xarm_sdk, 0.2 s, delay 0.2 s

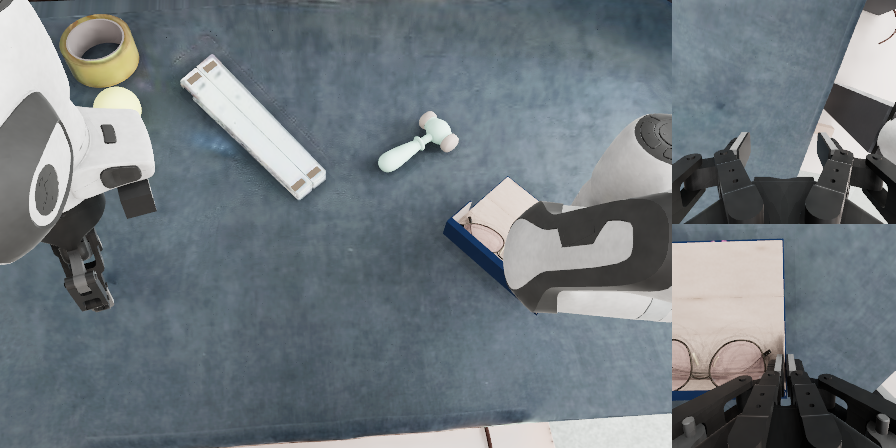R 368 -328 82, 0 0 -100, -80 -60 -1, 3. L 364 212 261, -9 6 -99, -96 -26 7, 60. Camera 62 -5 865, 48 -5 -88, -10 -99 0
right.set_servo_cartesian([367.9, -327.7, 82.2, -179.7, 0.0, -52.8])
right.set_gripper_position(30)
left.set_servo_cartesian([363.7, 211.9, 260.6, 175.8, 4.4, -75.4])
left.set_gripper_position(600)

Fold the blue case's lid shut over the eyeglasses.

right.set_servo_cartesian([353.7, -285.4, 95.5, -180.1, -0.1, -42.7])
right.set_gripper_position(3)
left.set_servo_cartesian([384.3, 187.0, 232.8, 174.0, 8.4, -64.9])
